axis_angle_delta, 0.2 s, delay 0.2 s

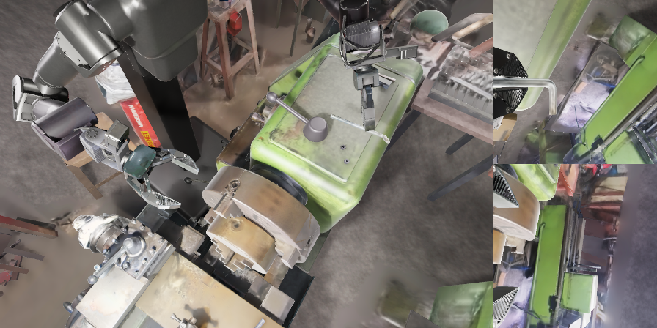R 394 -312 158, 92 30 -26, 33 -94 8, 91. L 619 173 99, 59 -36 -72, 35 -69 63, 12. Camera 661 -423 833, -28 33 -90, 76 65 0

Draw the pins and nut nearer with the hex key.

right position: 3.3 3.7 -0.3; rotation: -0.78 -0.21 0.59 9.3; gripper: 6.1
left position: 0.9 -6.3 1.2; rotation: -0.91 0.04 0.42 8.2; gripper: 0.0
